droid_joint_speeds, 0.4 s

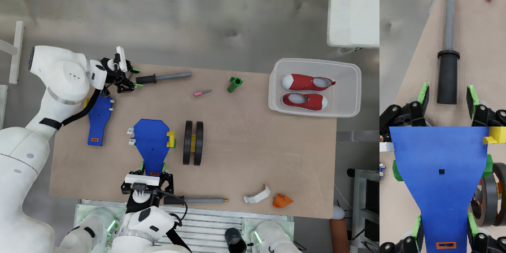R joints 0 0 68 -114 -45 123 91, 349 111 234, 64 0 -77, 1 -100 0, 59. L joints -13 25 11 -104 -58 124 109, 665 239 47, 9 -65 -76, -97 -23 8, 52. Camera 448 11 819, 5 0 -100, 8 -100 0

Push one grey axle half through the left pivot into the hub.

[0.00, 0.00, 0.00, 0.00, 0.00, 0.00, 0.00, 0.78, -0.03, 0.10, -0.05, 0.03, -0.07, 0.10, 0.03, 0.42]
